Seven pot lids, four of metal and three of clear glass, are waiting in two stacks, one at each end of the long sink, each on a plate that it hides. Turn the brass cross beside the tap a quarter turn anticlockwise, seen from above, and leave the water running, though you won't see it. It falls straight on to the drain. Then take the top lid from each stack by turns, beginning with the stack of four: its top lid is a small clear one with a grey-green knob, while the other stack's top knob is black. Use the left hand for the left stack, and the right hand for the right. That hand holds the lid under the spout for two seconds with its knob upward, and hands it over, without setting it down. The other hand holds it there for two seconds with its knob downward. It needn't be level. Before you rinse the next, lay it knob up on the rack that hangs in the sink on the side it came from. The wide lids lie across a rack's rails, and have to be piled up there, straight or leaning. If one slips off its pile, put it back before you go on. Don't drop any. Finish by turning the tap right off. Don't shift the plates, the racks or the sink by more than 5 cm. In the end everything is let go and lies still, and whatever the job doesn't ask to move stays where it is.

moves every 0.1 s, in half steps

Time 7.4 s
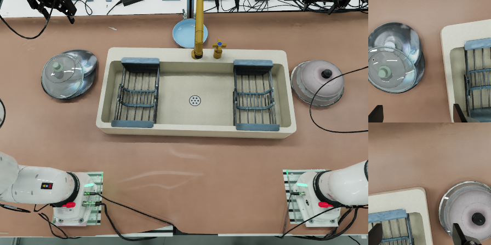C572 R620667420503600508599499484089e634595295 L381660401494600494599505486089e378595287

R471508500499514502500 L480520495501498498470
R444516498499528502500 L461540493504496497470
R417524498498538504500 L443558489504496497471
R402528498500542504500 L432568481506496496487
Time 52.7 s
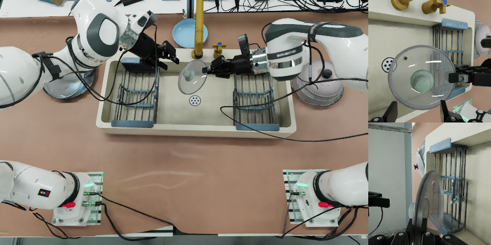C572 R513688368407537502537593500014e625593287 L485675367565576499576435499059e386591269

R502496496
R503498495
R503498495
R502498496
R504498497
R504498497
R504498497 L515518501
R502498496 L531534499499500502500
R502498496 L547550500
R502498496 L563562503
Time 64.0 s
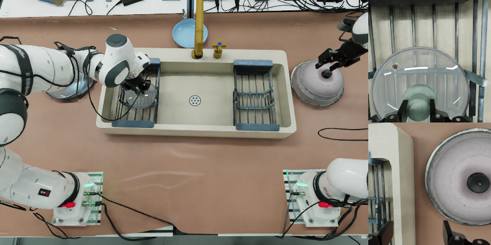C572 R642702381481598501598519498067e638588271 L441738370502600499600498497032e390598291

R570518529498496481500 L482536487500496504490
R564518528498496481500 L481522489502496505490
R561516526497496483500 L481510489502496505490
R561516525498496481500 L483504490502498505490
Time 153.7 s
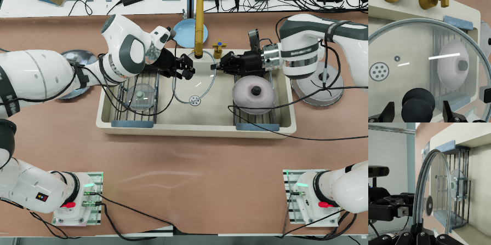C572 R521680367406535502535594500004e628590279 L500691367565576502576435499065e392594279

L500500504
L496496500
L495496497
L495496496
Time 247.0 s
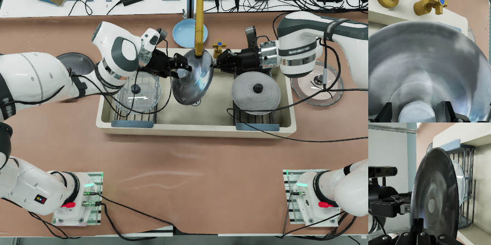C572 R517677367406535501535594500004e628590278 L497690368573568506568427500071e391593276

L497496492
L496496494
L494496493
L494496495
L494498493
L494500493
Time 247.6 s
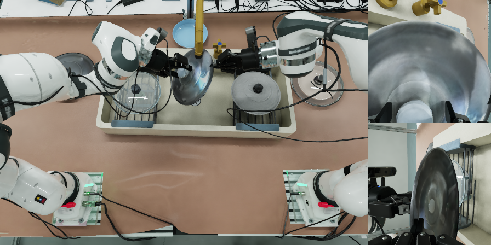C572 R517677367406535501535594500004e628590278 L497689368573568506568427499071e391593276

L494502493
L494504493
L495502496
L497502496
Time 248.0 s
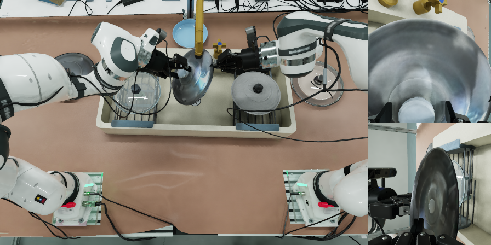C572 R517677367406535502535594500004e628590278 L497689367573568506568427500071e391593276

hold
hold
hold
L501500503499500502460
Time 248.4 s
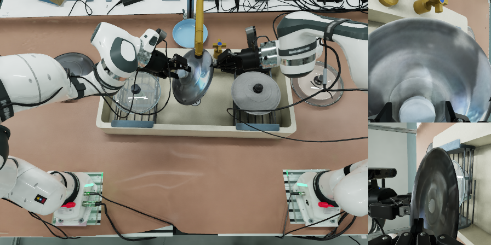C572 R517677367406535501535594500004e628590278 L497689367573568506568427500070e391593275

L501500503499500502460
L501500503499500502460
L501500503502500501460
L501500503502500501461
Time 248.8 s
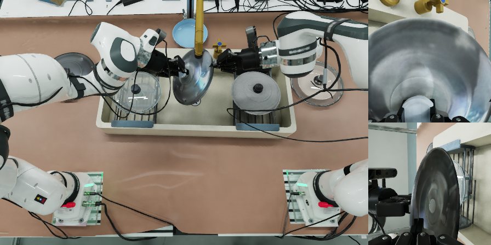C572 R517676367406535502535594500004e628590278 L496690367573568506568427500032e391593275

L502498501502500501469
L502498501502500501469
L502498501502500501469
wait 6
R500502500500500500538
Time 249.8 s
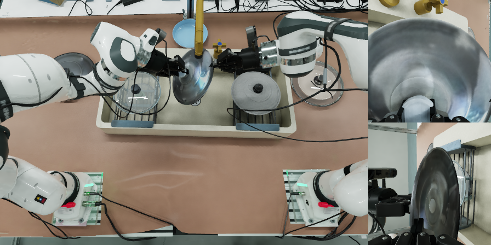C572 R517676367406535502535594500004e628590278 L496689367573568506569427500032e391593275

R500502500500500500538
R500502500500500500538
R503508499501500498525
R504510500499500497512
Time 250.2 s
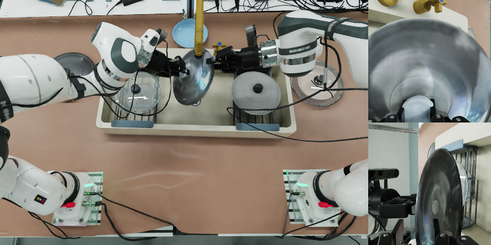C572 R517675367406534501534594500042e628590278 L497689366572569506569428499032e391593275

R504510500 L498500504
R504510500
R504510500
R504510500
R504510500
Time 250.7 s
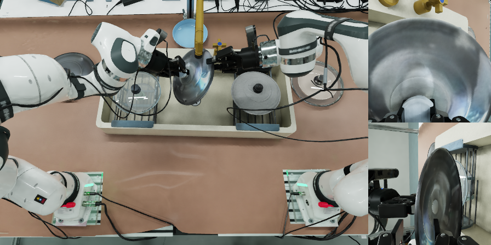C572 R517675367406534501534594500042e628590278 L497689366572569506569428500032e391593275

R504510500
R504508502
R530496501
R557484501
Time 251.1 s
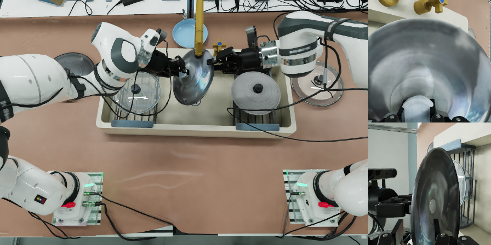C572 R518677367406535501535594500042e628590278 L497689366572569506569428500032e391593275

R582474499
R596460492
R604456485501498498500 L472492502497502516490
R606460482500498496500 L446482506495504533490
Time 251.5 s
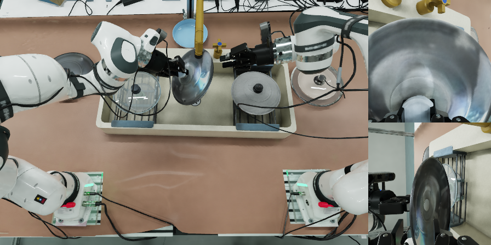C572 R531675370407537502537593500042e632589275 L495690367569572506572431500032e390593275

R604472481500498491500 L424470506494504546490
R602484482499498488500 L414452508495504548490
R597498486499498484532 L409448506495504548490
R594510489498498481532 L407454505495504548490
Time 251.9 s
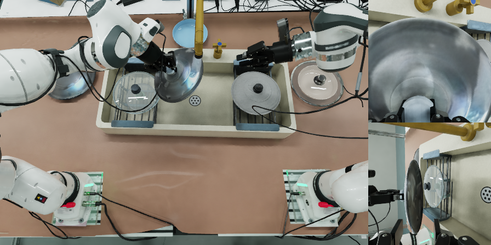C572 R547675370411545503545589500050e637588269 L482686368548588502588452500032e388592272

R592516493499498479531 L408472503496504547490
R591520494499498479517 L407488505495504544490
R590520496499498479500 L409508506495504538490
R590520496497498479500 L412522505495504533490
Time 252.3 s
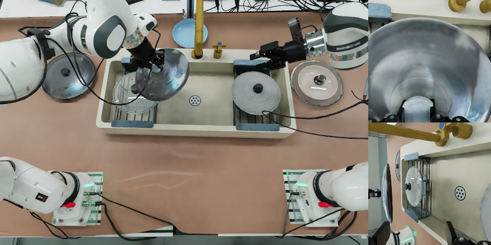C572 R561680372417556502556583500074e639588267 L467686369528596500596472500032e386591271

R590518496497498479500 L413532506498502528490
R590518496497498479500 L414538504499502526490
R589516498500498478500 L415544502499502526490
R589516500500498478500 L412548498497502525490
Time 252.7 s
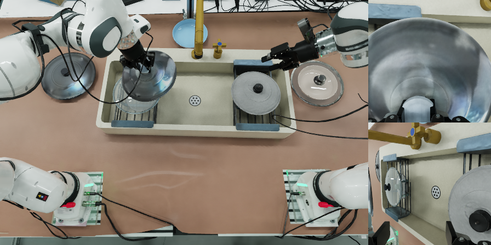C572 R575686374425566502566575499074e640588267 L455691370515599499599485500032e386591271

R589516500500498478500 L413552497497502525490
R588518502498498477500 L415554497498504523490
R589518504498498477500 L426566498499504522490
R587518508500498478500 L437576497498504519490
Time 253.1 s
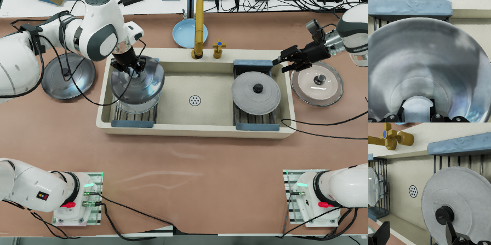C572 R589691374434576501576566499074e640588267 L442699369504600498600496500032e385591272

R588518511500500478500 L458588500500502513490
R588520515500500478500 L475596501500502509490
R589522518499500475500 L488592503502502505490
R589524522499500473500 L493582501
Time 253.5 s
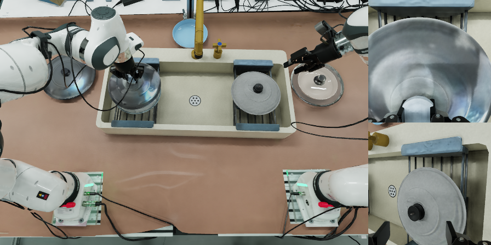C572 R602695375444583501583556499074e641588267 L438711369500600497600500501032e386592276

R588528524499500473500 L496568503
R588530528499500473500 L496556503
R588534528499500475500 L498536504
R590536529499500475500 L499520502
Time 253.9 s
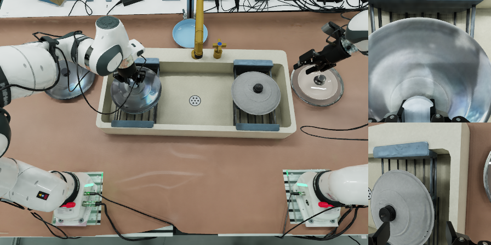C572 R616700377456590501590544499074e641588268 L438719369500600497600500501032e388594280

R592536530499500475500 L499510502
R592536530499500473500 L499504502
R592536530498500472500
R592536530498500472500
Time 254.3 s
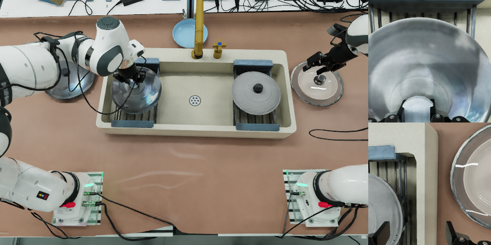C572 R630706379468595501595532499074e641588272 L438720369499600497600501500032e388594280

R592534530499500473500
R594534531499500473500
R594536531499500473500 L502502496
R594536531499500473500 L502502496
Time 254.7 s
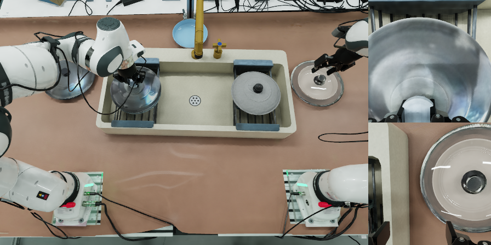C572 R643711381481598501598519499074e642589276 L437720370499600498600501499032e388594280

R565526526498500481500
R561524525497500483500
R557520525499498484500
R559518526500498482500
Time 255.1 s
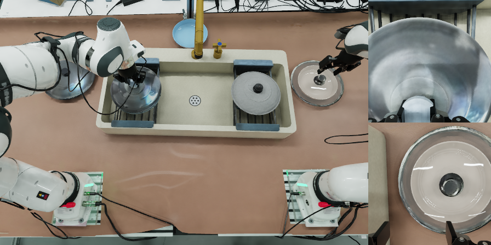C572 R652715382489599500599511499074e642590280 L438720370499600498600501499032e388594280

R545514521500500487500
R539512521499500488500
R535510519499500488500
R535510519501500489500
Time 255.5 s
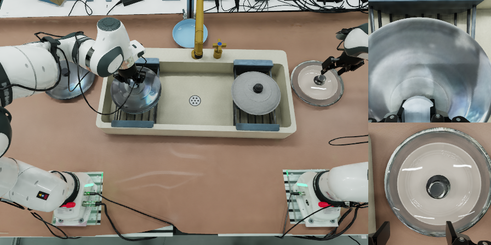C572 R658717383495600500600505499074e642590282 L438720369499600498600501499032e388594280

R531510519500500491500
R529510518500500491500
R527508517500500491500
R527508517500500491500
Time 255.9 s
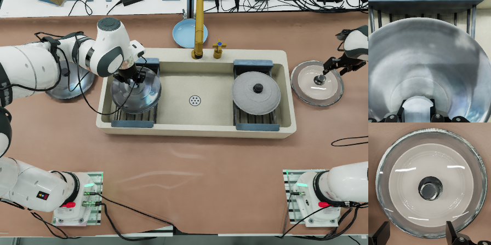C572 R661718384498600500600502499074e642591283 L438720369499600498600501499032e388594280

R527508517500500491500
R523506517499500493500
R516504517
R513502515
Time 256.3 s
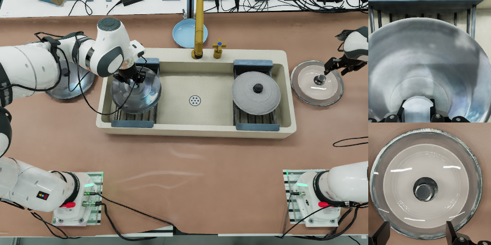C572 R663719384499600500600501499074e642591284 L438720369499600498600501499032e388594280

R511500514
R509500513
R507500512
R505502509
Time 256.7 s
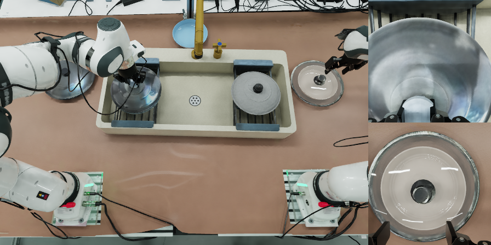C572 R664719386501600500600499499074e642591285 L438720369499600498600501499032e388594280

R503502504
hold
hold
R497498496
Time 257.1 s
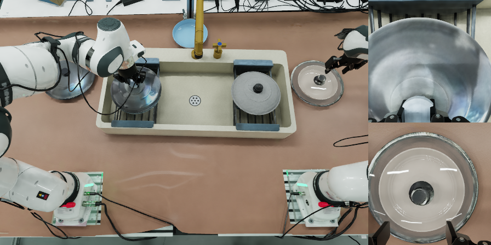C572 R664719386501600500600499499074e642592287 L438720369499600498600501499032e388594280

R496496498
R496496498
R497498496
R495498496
R495498496
R495498496
R496522503 L500500500500500500539
R497546507 L500500500500500500539
R498568513 L500500500500500500539
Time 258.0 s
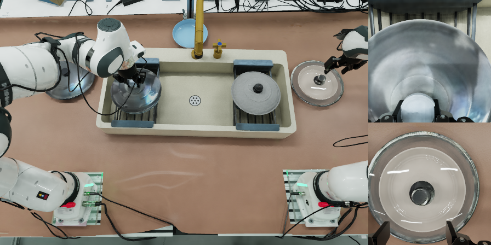C572 R664721386502600499600498499074e642592288 L438720369498600498600502499047e388594280

R500588518 L501498503500500500530
R499598522 L502466501500500500518
R497598525 L503436499501500498506
R496596527 L503410493
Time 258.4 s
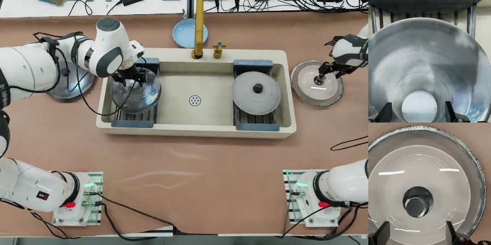C572 R665733388503600498600497498074e642596296 L437718368498600499600502499071e387593278

R494592531 L503392488
R493564528 L506390487
R495540524502496505500 L509402486
R496520518502496505500 L510420489
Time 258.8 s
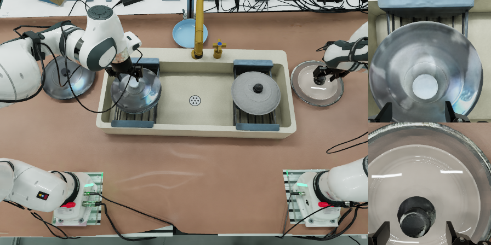C572 R665742390504600497600496498074e641599304 L436703367498600500600502499071e384591270

R495508515504496506500 L512448493
R495504511504498506500 L513460495495500497500
R494506508504498506500 L515466496495500497500
R497506507 L514466498495500497500
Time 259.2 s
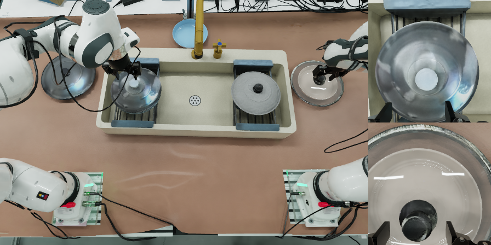C572 R664742391502600498600498498074e641600304 L436698366497600501600503499071e383590266

R499506506 L514464498495500497500
R503506504 L514464498495500497500
R504504502 L514466498495500497500
R504502502 L514466498495500496500
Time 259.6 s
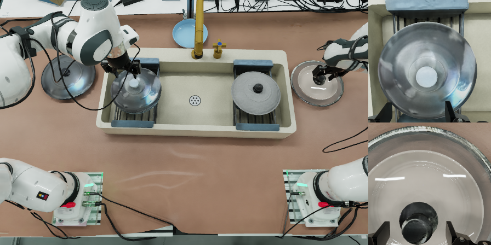C572 R664743391501600499600499499074e642600305 L436695365497600500600503499071e383590265

L514468498495500496500
L514474498495500496500
L512478497495500497500
L514484498493500497500
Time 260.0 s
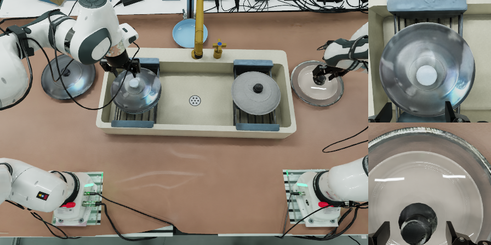C572 R664743391501600499600499499074e642600305 L436693365497600501600503499071e382590264

L513486500493500497500
L515488501495500497500
L514488502495500496500
L512490503
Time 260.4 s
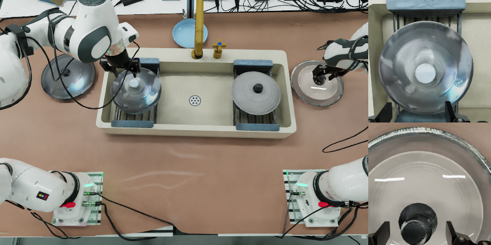C572 R664743391501600499600499499074e642600305 L437691364498600499600502500071e382590264

L509494504
L505500504
L503504504
L502508505
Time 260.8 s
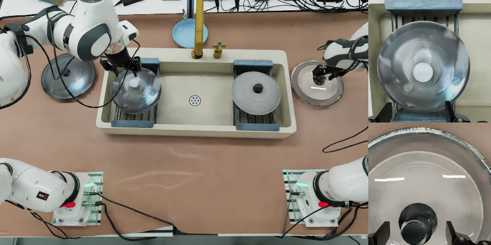C572 R664743391501600499600499499074e642600305 L438690364499600499600501500071e383590265

L500506504
L500504504
hold
hold
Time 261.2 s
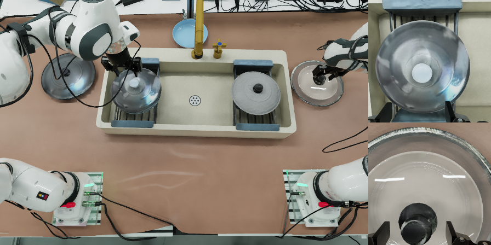C572 R664743391501600499600499499074e642600305 L438691365499600498600501499071e383590266

hold
hold
hold
hold
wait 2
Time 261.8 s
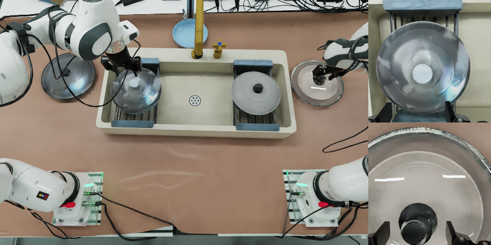C572 R664743391501600499600499499074e642600305 L438691365499600498600501499071e383590266

R498500499498500499460
R498500499498500499460
R498500499498500499460
R498500499498500499460
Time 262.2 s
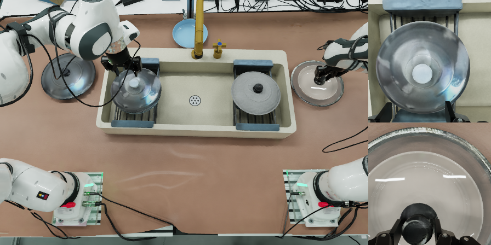C572 R664743391501600499600499499046e642600305 L438691365499600498600501499071e383590266

R499500497498500499460
R499500497498500499460
R499500497498500499460
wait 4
R499482497
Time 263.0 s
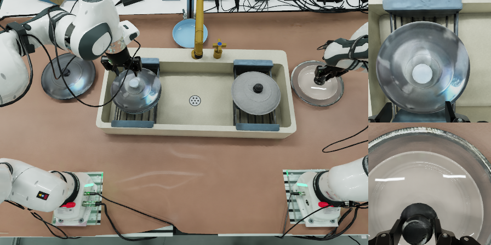C572 R664743391501600499600499499046e642600305 L438691365499600498600501499071e383590266

R499462497
R500434500
R502404501
R505378504506500501490
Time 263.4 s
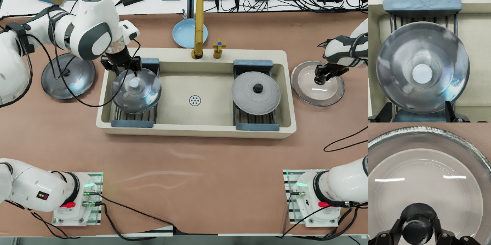C572 R663739391501600495600499500046e641599303 L438691365499600498600501499071e383590266

R506362505509500500490 L499502497
R506356505511502501490
R505358503509502500490
R496366500509502500490
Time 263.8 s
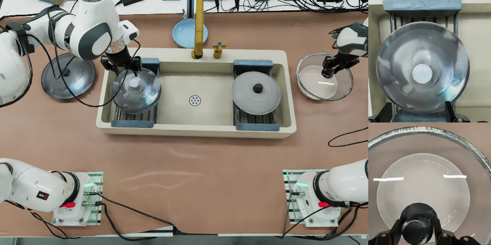C572 R663723391500600496600499499046e642594294 L438691365499600498600501499071e383590266

R486370498509500500490
R469380494508500502490
R456388490508500502490
R441402485509500504490
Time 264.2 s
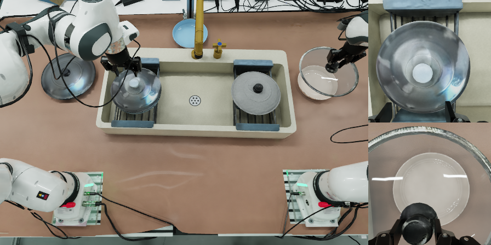C572 R658710389499600496600501499046e641591286 L438691365499600498600501499071e383590265

R429414482509500504490
R418426477509500504490
R412438472508502506490
R409444468510502507490
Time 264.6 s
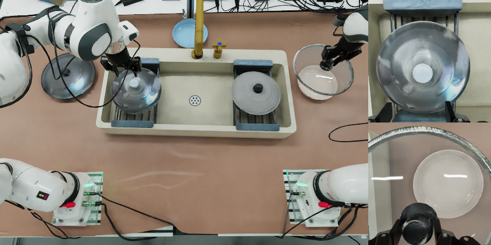C572 R646703387498600495600502500046e640590279 L438691365499600498600501499071e383590265

R409446468509502509490
R407446467511502510490 L513494502499500488472
R404444468510502511490 L528488502500500476472
R404442468510502511490 L533482505500500467473
